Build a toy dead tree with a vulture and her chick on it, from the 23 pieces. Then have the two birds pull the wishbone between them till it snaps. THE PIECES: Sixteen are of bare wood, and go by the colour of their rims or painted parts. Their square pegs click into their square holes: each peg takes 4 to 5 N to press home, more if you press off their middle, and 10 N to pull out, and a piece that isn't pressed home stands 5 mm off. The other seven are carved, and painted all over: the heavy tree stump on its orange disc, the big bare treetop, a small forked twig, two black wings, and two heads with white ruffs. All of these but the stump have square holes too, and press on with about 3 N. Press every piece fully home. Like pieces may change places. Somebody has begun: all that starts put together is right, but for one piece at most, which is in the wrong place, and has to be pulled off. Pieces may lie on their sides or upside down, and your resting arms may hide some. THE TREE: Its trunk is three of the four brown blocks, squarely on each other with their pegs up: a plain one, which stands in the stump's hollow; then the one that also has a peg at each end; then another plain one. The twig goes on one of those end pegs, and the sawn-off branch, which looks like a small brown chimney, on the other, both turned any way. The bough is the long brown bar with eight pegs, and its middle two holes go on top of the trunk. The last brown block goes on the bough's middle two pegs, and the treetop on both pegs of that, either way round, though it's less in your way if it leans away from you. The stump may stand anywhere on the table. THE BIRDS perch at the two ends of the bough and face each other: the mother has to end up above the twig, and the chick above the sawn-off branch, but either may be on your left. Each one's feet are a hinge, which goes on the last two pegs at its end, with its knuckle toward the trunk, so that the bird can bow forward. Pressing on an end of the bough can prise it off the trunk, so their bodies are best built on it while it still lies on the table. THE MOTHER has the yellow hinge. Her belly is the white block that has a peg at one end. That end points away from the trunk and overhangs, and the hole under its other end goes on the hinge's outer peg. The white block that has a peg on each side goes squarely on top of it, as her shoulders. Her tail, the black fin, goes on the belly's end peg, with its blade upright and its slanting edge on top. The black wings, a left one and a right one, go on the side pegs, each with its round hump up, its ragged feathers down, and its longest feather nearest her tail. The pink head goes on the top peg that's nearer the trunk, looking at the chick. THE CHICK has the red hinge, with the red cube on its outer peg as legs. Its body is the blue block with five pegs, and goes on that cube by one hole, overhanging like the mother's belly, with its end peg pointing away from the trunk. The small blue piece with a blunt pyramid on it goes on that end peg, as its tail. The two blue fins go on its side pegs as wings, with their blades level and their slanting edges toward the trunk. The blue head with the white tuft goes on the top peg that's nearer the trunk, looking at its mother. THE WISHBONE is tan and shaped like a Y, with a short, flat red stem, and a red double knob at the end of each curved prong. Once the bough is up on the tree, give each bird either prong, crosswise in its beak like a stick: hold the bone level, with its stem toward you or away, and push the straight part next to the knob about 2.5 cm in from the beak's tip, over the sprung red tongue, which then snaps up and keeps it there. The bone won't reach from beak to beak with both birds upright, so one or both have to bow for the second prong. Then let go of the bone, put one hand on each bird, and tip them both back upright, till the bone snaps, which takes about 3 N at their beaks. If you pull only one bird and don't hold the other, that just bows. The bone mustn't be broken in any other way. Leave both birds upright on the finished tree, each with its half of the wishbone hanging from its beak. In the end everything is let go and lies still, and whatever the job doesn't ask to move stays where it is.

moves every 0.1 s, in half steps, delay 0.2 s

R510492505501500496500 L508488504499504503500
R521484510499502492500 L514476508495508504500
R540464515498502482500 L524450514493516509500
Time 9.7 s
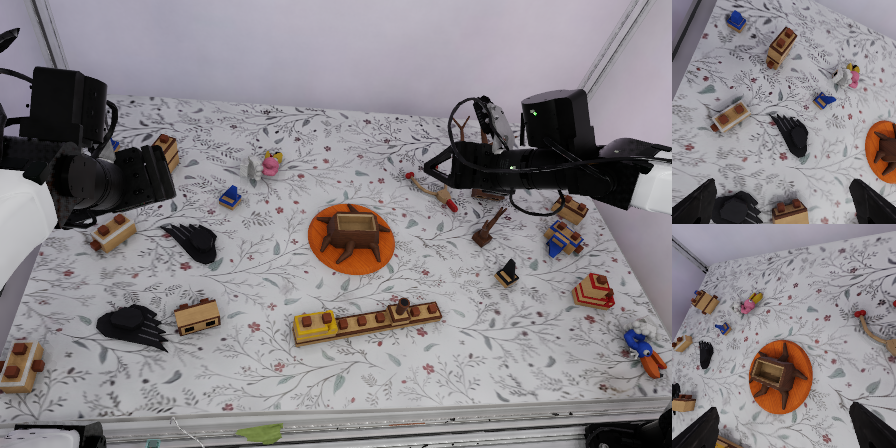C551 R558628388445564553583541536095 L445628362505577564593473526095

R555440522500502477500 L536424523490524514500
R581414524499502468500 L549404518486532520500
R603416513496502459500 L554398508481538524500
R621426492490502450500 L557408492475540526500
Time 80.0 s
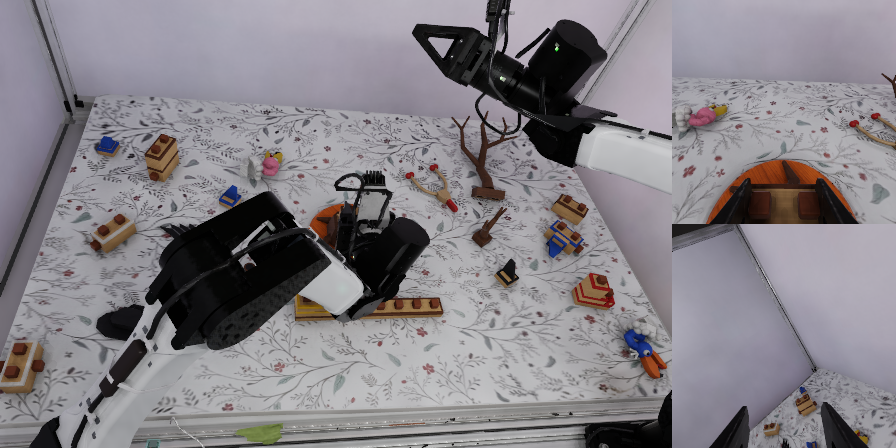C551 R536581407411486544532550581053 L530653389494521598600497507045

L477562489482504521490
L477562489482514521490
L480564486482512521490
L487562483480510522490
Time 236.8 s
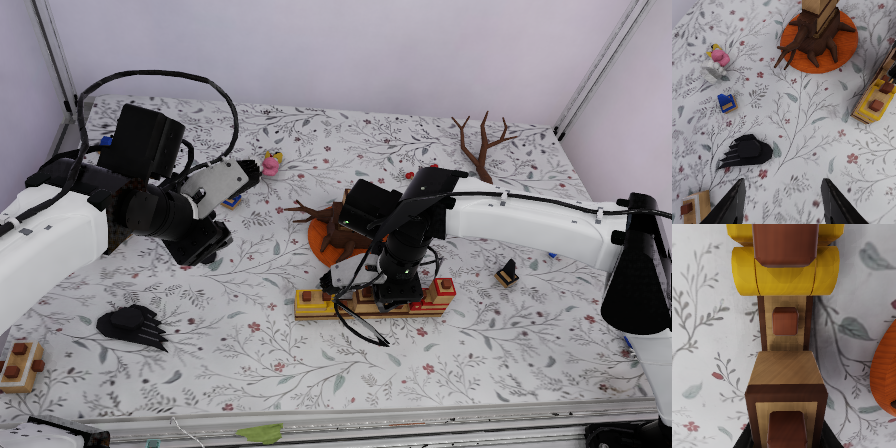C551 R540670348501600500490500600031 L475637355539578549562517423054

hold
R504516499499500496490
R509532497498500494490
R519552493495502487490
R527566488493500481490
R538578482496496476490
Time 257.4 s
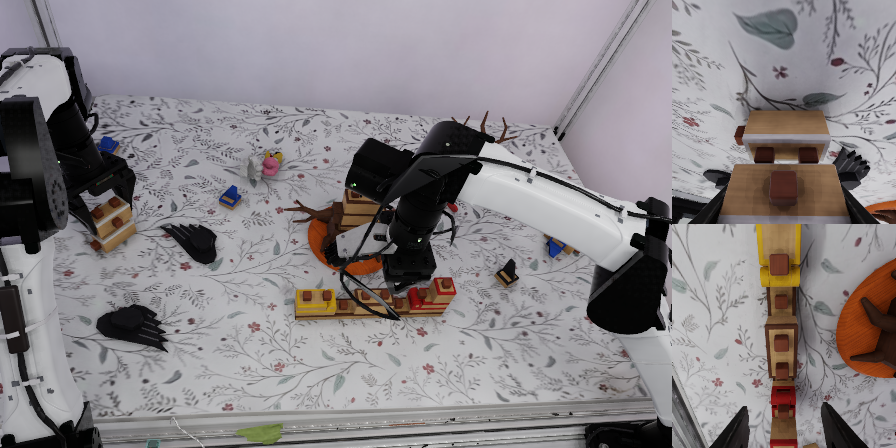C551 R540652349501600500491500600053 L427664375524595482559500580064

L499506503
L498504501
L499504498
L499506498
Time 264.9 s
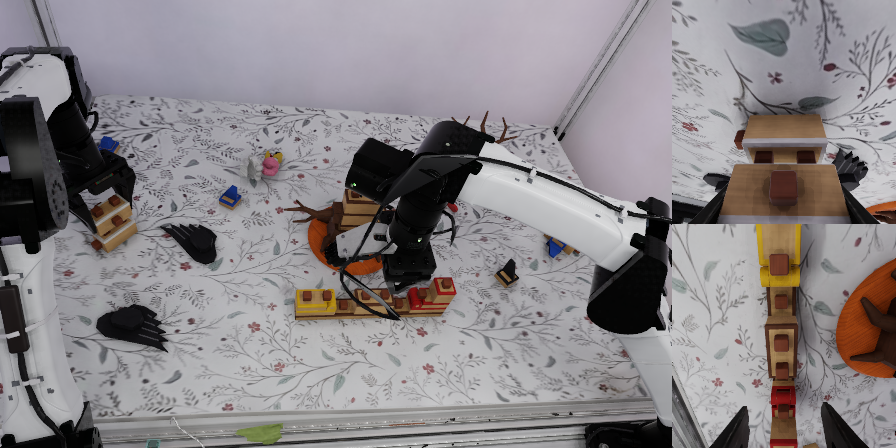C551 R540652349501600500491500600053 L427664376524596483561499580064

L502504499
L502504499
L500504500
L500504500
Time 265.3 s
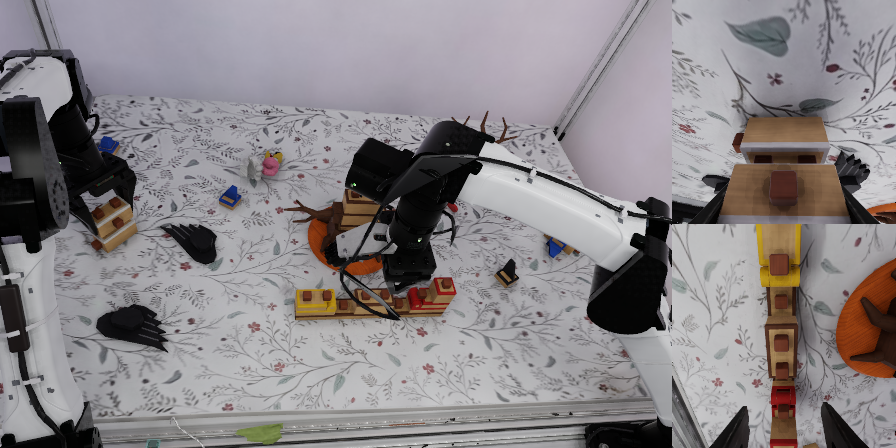C551 R540652349501600500491500600053 L427665376524595482561500580064

hold
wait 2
L500516500
L497532499499500503490
L491544499497500503490
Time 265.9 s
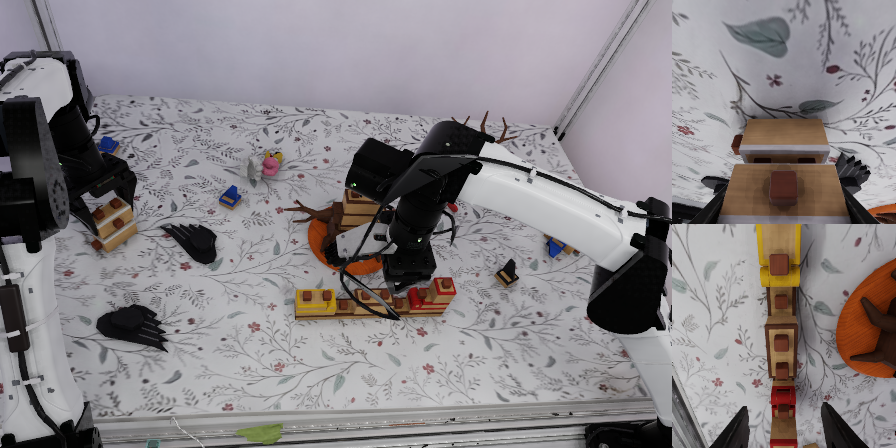C551 R540652349501600500491500600053 L427666376524595482561500580064

L487554498494500507490
L487562494495496510490
L490570489495494517490
L490566495490496514490
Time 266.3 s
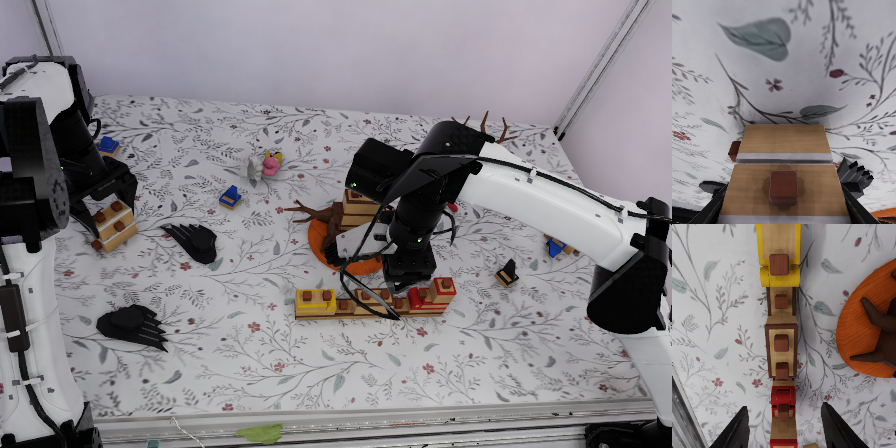C551 R540652349501600500491500600053 L427668376524595482561499580064

L488564507483498511490
L482568504481504501490
L477568502485510493490
L480568492497506497490
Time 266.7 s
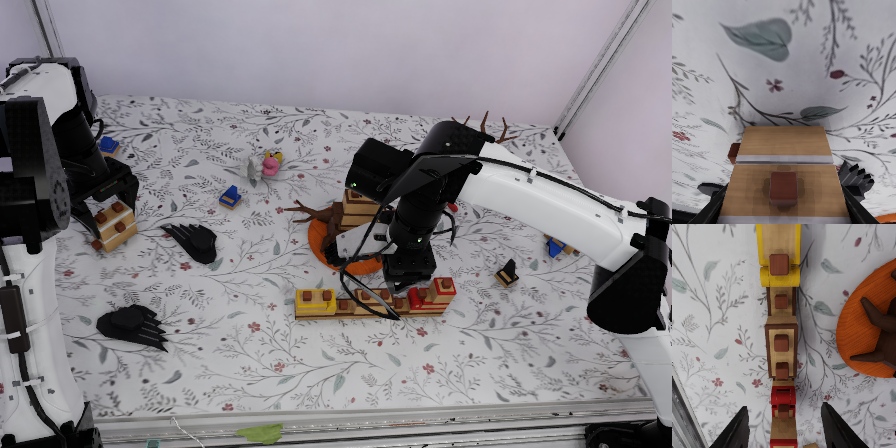C551 R540652349501600500491500600053 L427668376522596482560501580064

L484568487504504499490
L490568491501500508490
L491566499494498513490
L494546502490496508490
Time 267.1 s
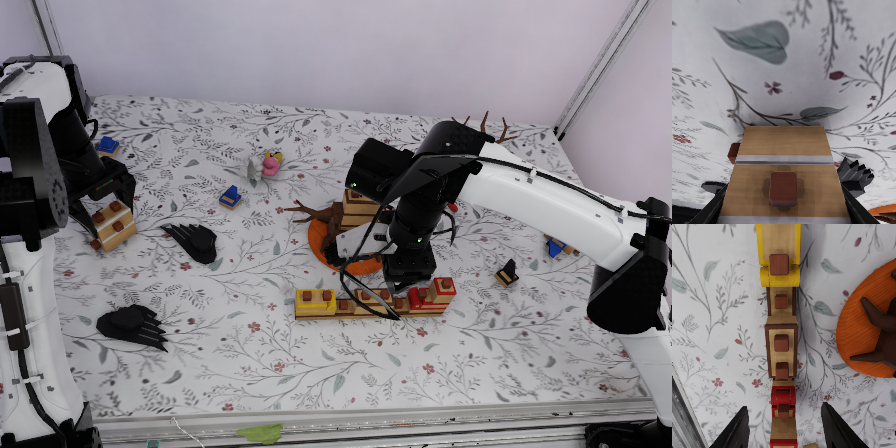C551 R540652349501600500491500600053 L427668375526595483562498579064

L498526501491496505490
L502504499495496504490
L502484499496496506490
L500486500498496501490
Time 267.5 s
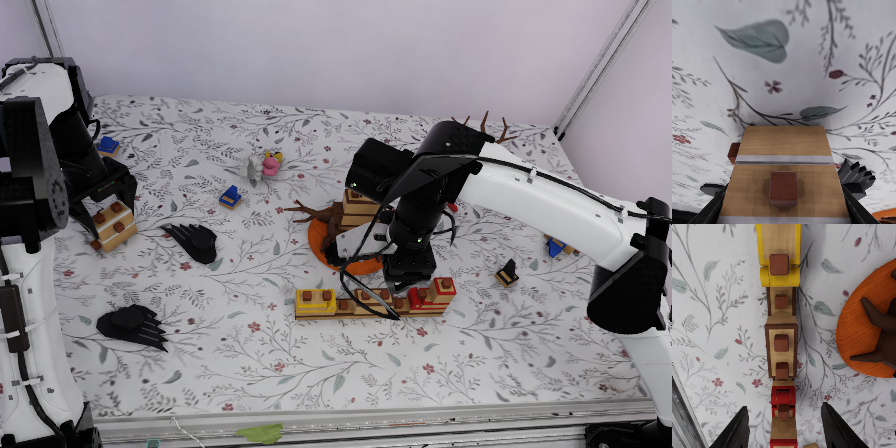C551 R540652349501600500491500600053 L427668375524596483562499579064

L496486501500496494490
L496492501499496496490
L496498501500496500490
L498500501
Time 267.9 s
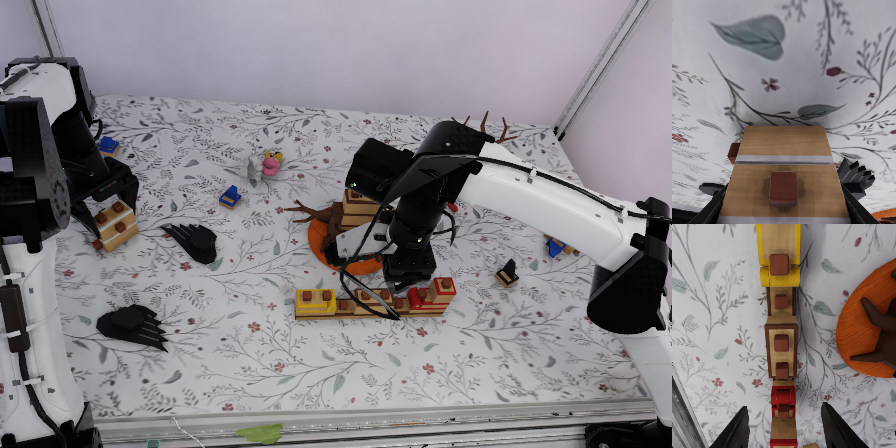C551 R540652349501600500491500600053 L428668376524595482562499579064

hold
L496500499
L496500499
L496500499
L496500501
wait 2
R496494495499504503540 L498486501
R492488490500508506540 L499472503
R486476484498516513528 L505446509504498501490
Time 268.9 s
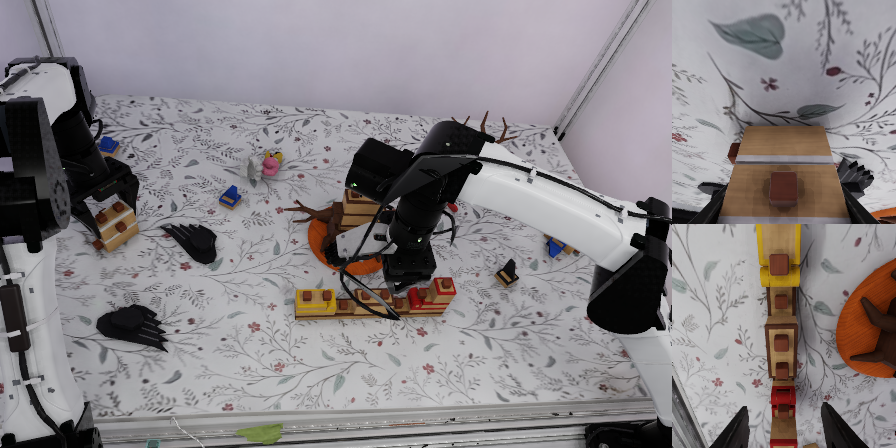C551 R540652349501600500491500600060 L428668376524595482561499579064

R482462479499522522500 L511420517509498501490
R476452470497528527500 L526408537522496503490
R470450464495532532500 L544408550532494501490
R467460467494528530500 L551418545532496499490
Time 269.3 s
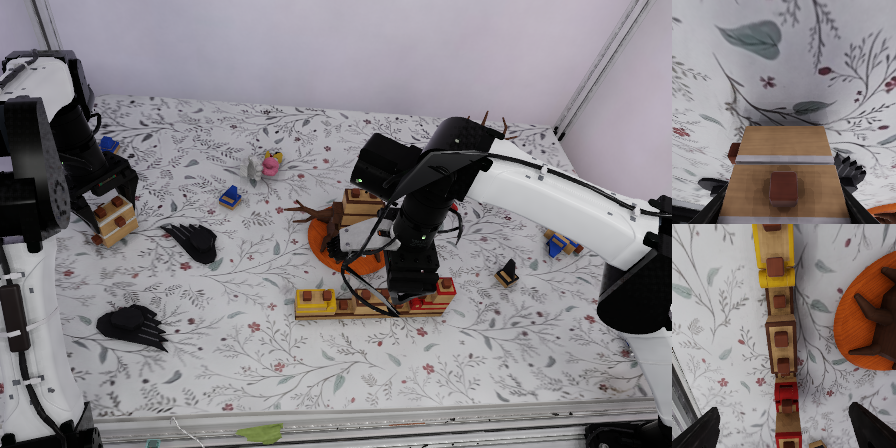C551 R540649348497600501497499600094 L427665378524596485560498580064

R467466463490530531500 L558420560542496498490
R467466461488532532500 L561428567547496495490
R471474466489528528500 L549440559543494495490
R467462463488528532500 L556438565547496494490
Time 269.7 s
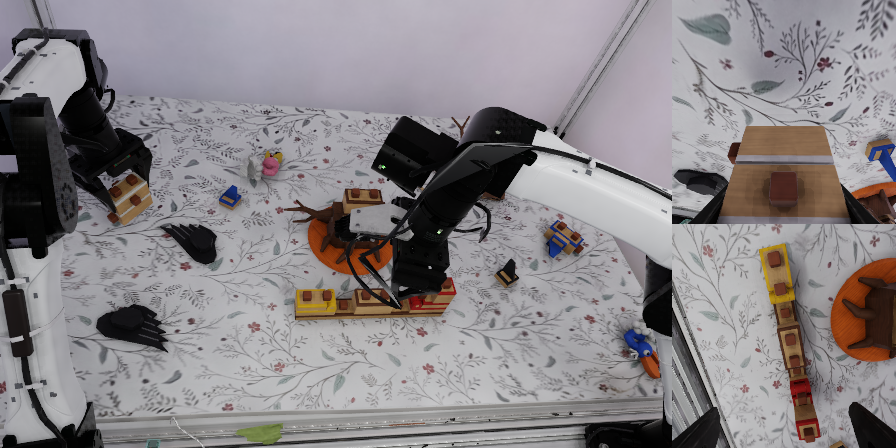C551 R538640344484599502511500599094 L434657384524597497559488580064

R468458460487530535500 L563434573552496492490
R474468463487524528500 L553438564547496494490
R473462461484526531500 L563428567552498490490
R470458460481526535500 L569422571555498488490
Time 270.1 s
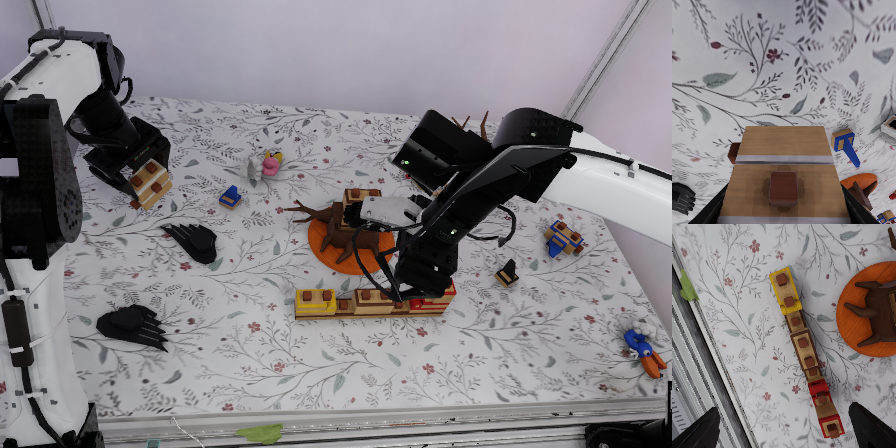C551 R537634340473596502525505597094 L442654389526596512557475578064

R474472465482522528500 L556428560549498488490
R472466463480524533500 L567418561552500485490
R470464464479524535500 L572410563556502484490
R473476467479520529500 L560416555550502486490
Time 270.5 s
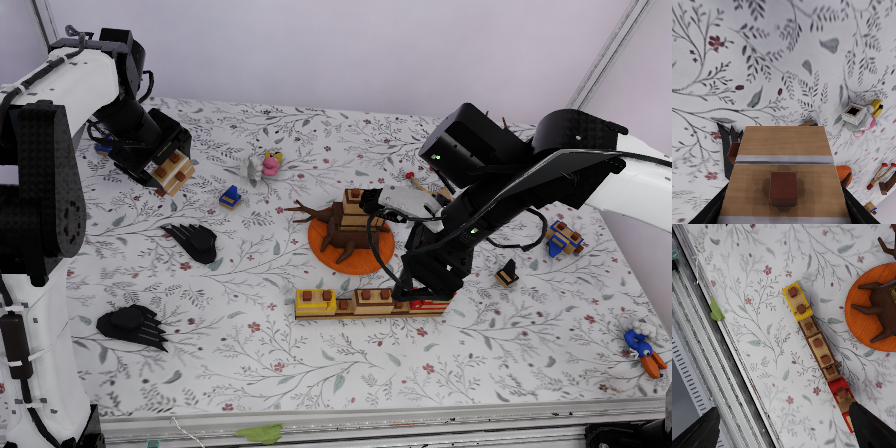C551 R536627336461592501535514593094 L451650394530591527554460574064

R470468471478520532500 L570406551553504483490
R465464474475520537500 L575398549558504479490
R468478478477516530500 L565408542551504481490
R467474480474518533500 L573396537554506478490
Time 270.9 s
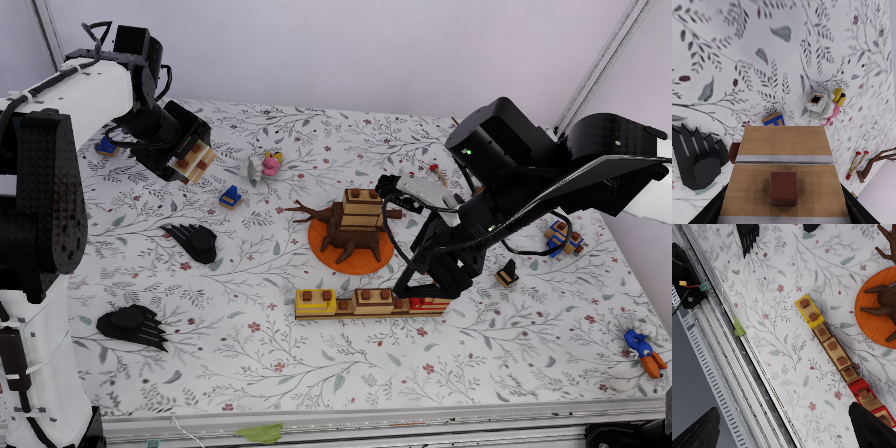C551 R535622332449586499543526587094 L459646398536584540552446567064

R463466486473518536500 L578386538558508477490
R466476489475514530500 L567396531552508479490
R464470496472514534500 L572388523555510476490
R463466503471516536500 L575378519558512472490
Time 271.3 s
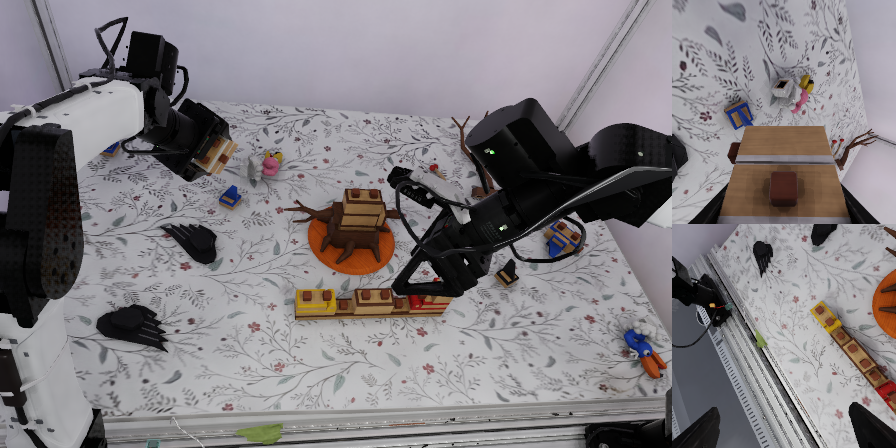C551 R534618329439579495546540579094 L469641399543575551548433557064

R467476503473512531500 L565390515551510477490
R465470509472512534500 L571378508554512474490
R460464513471510536500 L575372502558514472490
R464470513473508531500 L563384498552514474490
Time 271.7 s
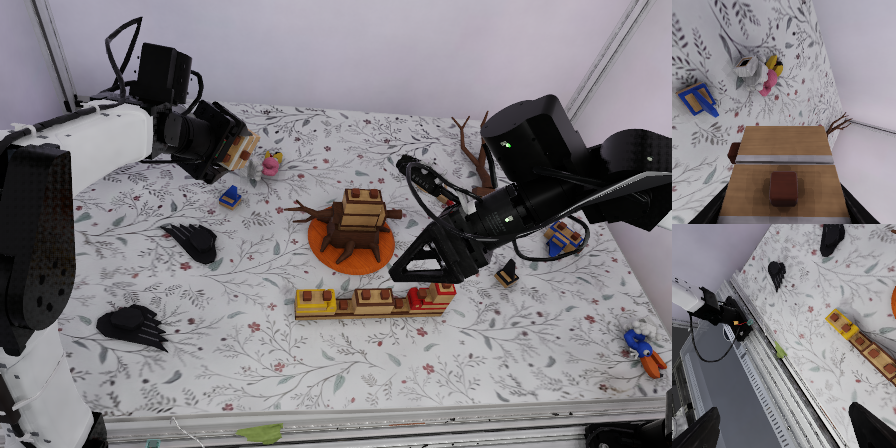C551 R531614330430571492547554570094 L478635397551563559543422546064

R462468525472508534500 L568378488554516472490
R458468530469506537500 L568370483555516471490
R462474529472504534500 L560380482552514473490
R460478542470502534500 L562376471554518472490
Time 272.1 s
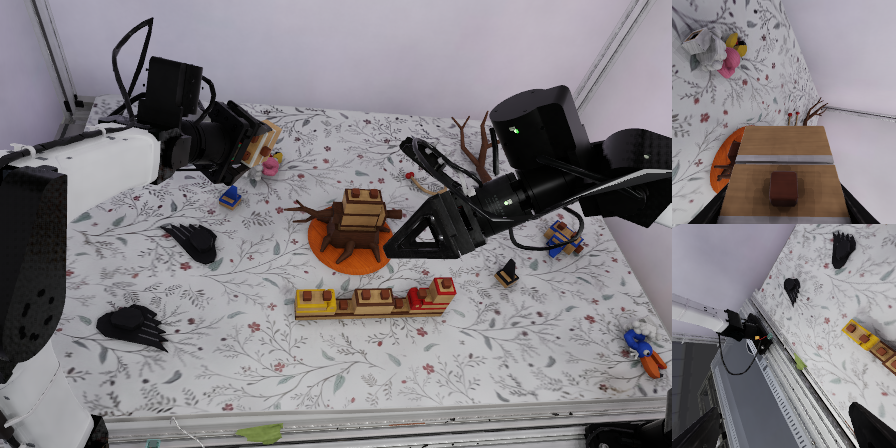C551 R528609333421560490544568559094 L486630394560549563536413533064

R458482554470500534500 L562372465555520469490
R457494552472498529500 L553382466552518473490
R463504567471496530500 L554380455553520470490
R465500573469492533500 L553380447554520467490
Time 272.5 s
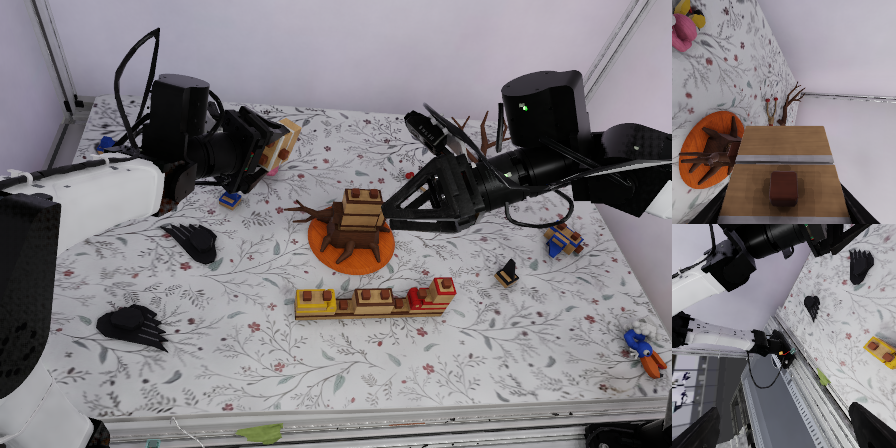C551 R525603340412546487535580548094 L493624388568535564528406520064

R471494566474492533500 L544386446551518471490
R478492574476490534500 L544388435551520471490
R483486570479486535500 L542386429554522467490
R489484562483486534500 L534396430551520471490
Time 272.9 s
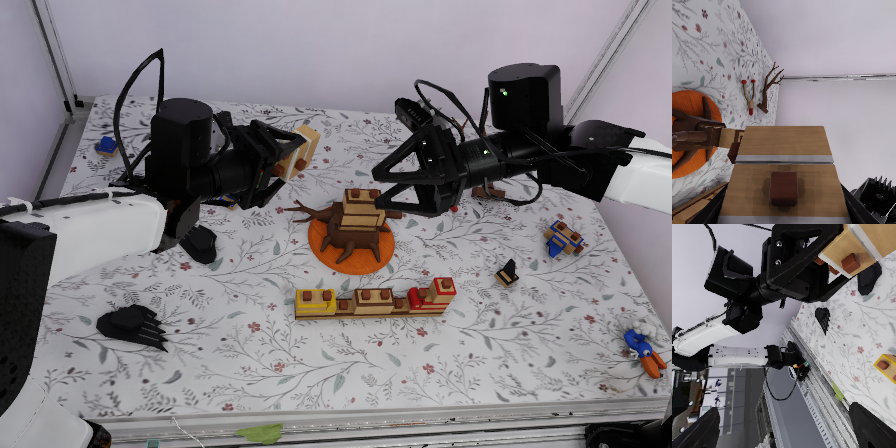C551 R522604352408534484527590535094 L500620379576520561519402508064

R484488549487486528500 L530402430549520471490
R479486525493486522500 L522404437546516475490
R476484509499486520500 L517406441544514475490
R477488506499488515500 L515410448540514477490
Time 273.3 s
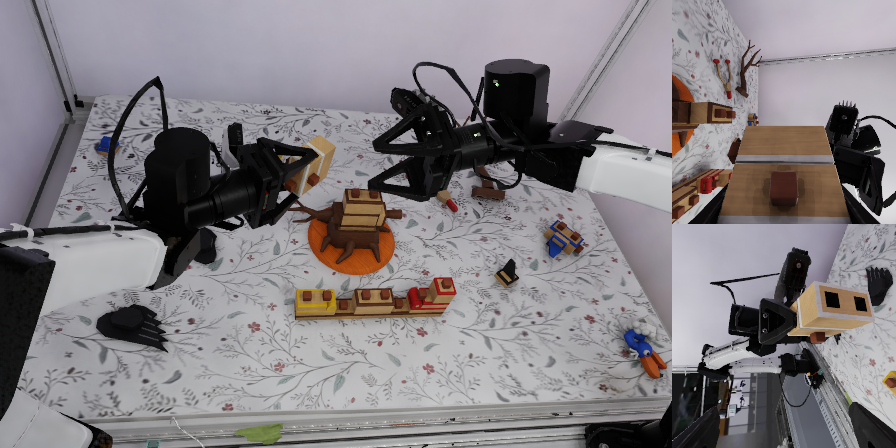C551 R522605362405522480517595525094 L504617369583506556509400497064

R481496505500490513500 L513416459537512480490
R483502506502492510500 L510422464536510482490
R487506505501494508500 L507428468532508484490
R489506504503494508500 L507432468531506486490
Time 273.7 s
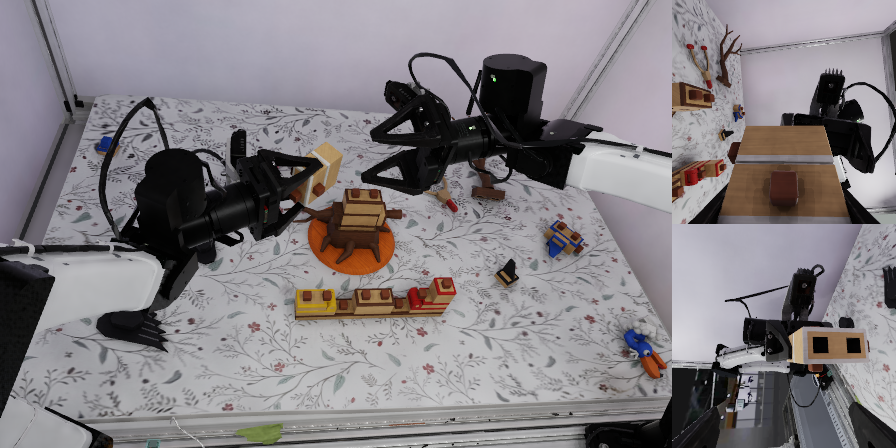C551 R520602362404517477512596524094 L506613362586496551502401489064

R489508504502494506500 L506432470529506487490
R491510503502494506500 L504432471529506487490
R491510503501494504500 L504434471529506485490
R494504502 L504438475527504488490
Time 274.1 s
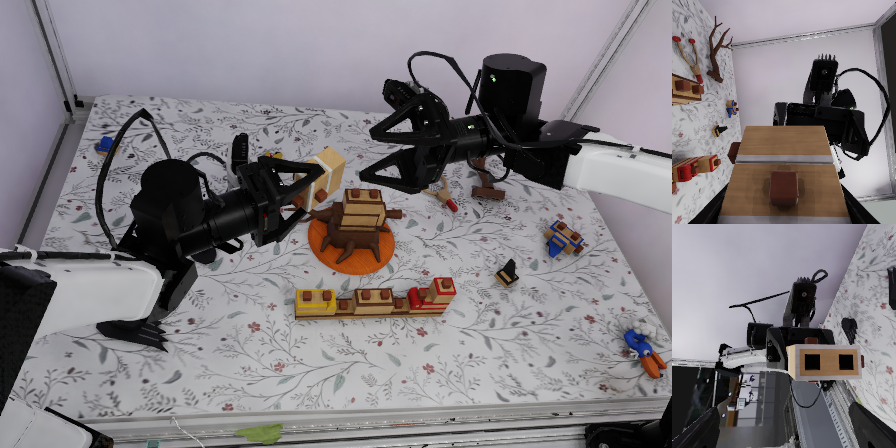C551 R520602363404516476510597524094 L507612359587492548499401486064

R498496501 L504442482526502488490
R500490500 L503440486524502491490
R500492500 L500442489524500491490
L501444491523500492490
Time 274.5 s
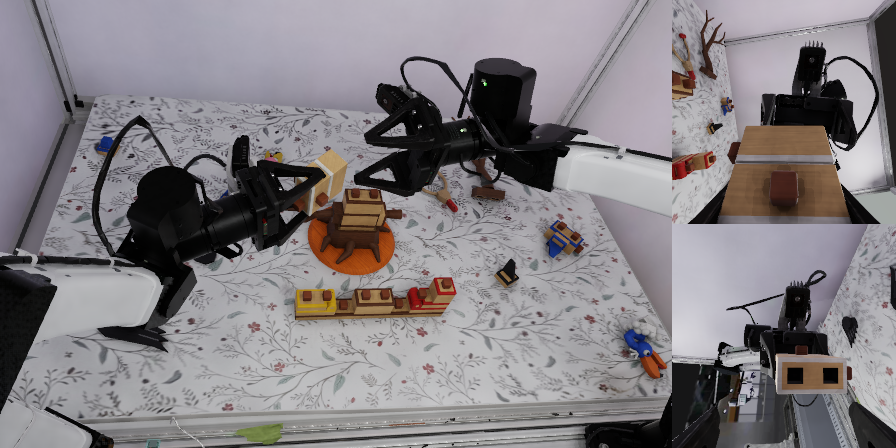C551 R519604363405515474508597524094 L507612357588490547497401484064

L501446491523500492490
L502450493521500492490
L501460496517500494490
L500472500511500496490
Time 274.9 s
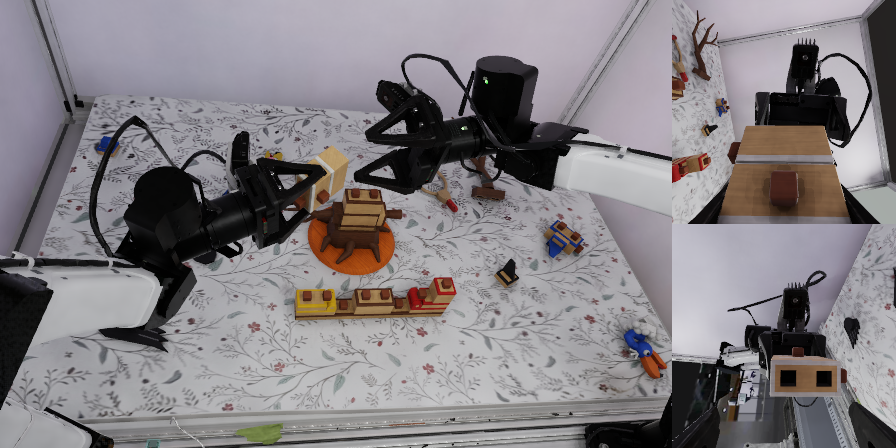C551 R519603363405514474507597525094 L507609356588486546495402480064

L501482504506498498490
L501488504
L501494504
hold
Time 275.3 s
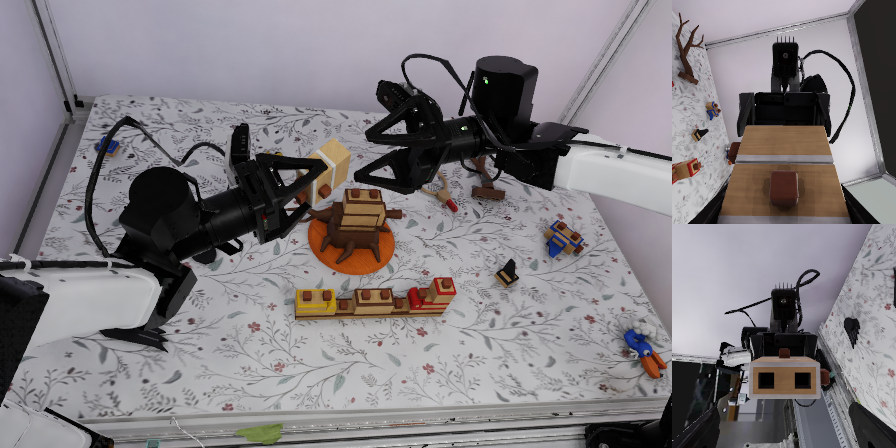C551 R519603363405514474507597525094 L507605355588482544493404475064

L499504504
L499504504
L499504504
L499506504
L499508504
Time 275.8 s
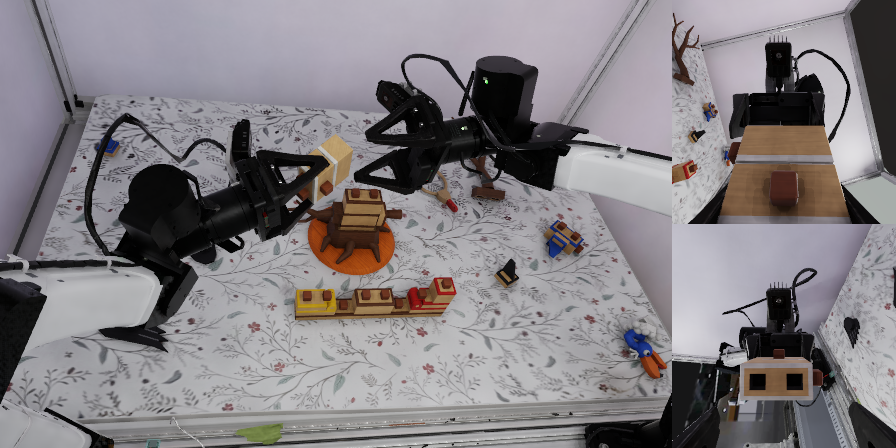C551 R519603363405514474508597525094 L507604355588481544492404473064

L499506503
L499506503
L501504502
hold
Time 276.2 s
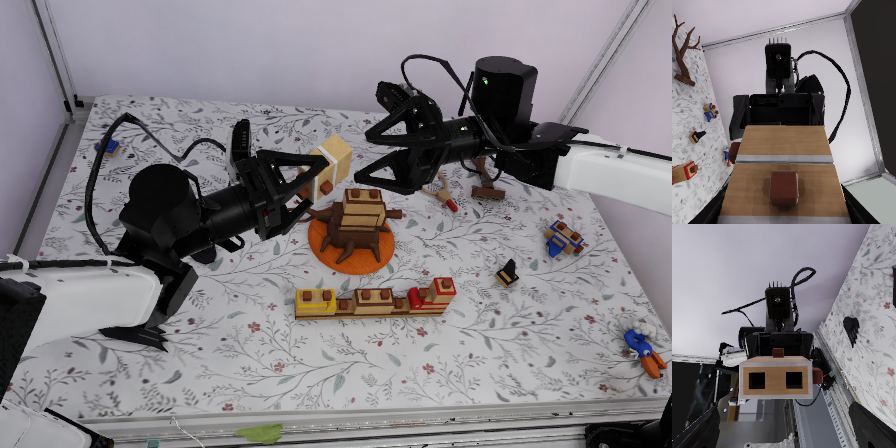C551 R519603363405515473508597524094 L507604355588481545493404474064

hold
hold
R488500496
R475502490
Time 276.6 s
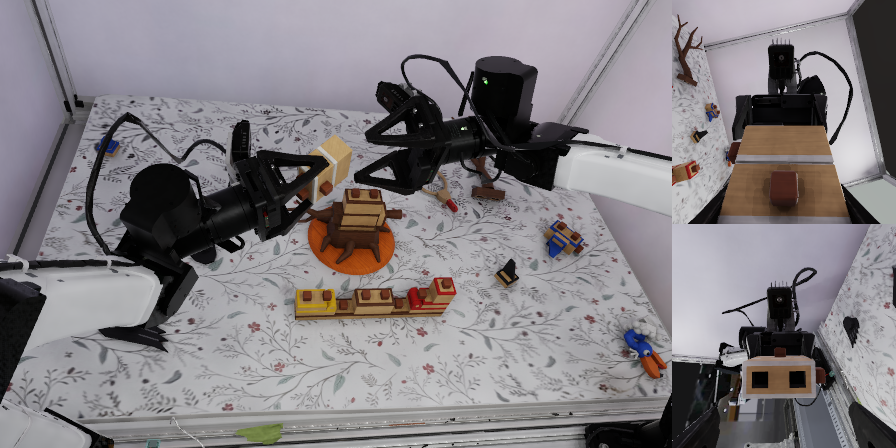C551 R519603363405515474508597524094 L507604355587482545493404474064

R463504486
R455510482
R460516485
R462522488495500498500
R467520491495500498500
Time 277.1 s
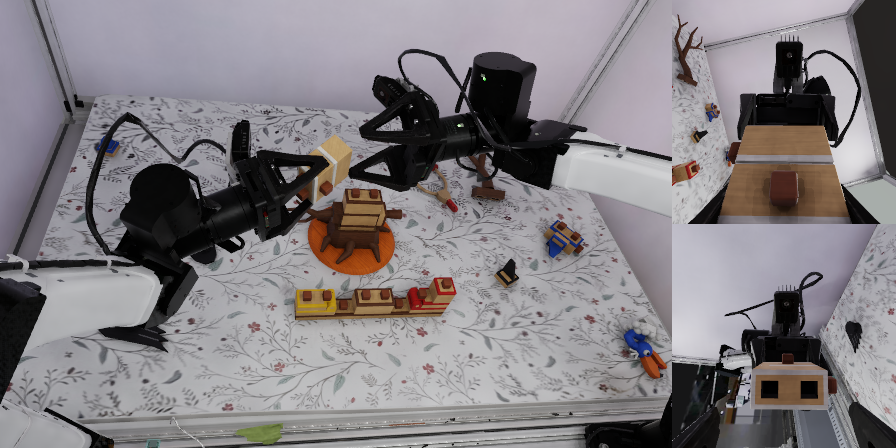C551 R516601362404514475507596526094 L507604355587482545493404474064

R469514496
R470512494
R469514492
R471516489493500498500
